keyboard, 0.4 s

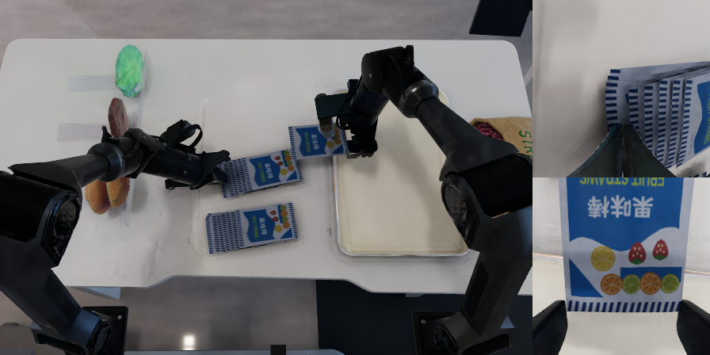R 152 790 396, -11 99 -3, -11 2 99, 72. L -103 838 328, 56 82 12, 80 -57 16, 0. Camera 857, -1 93 36, 100 1 0

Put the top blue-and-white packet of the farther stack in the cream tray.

R> d53 w16 i1 e3 l1 x6 L> r1
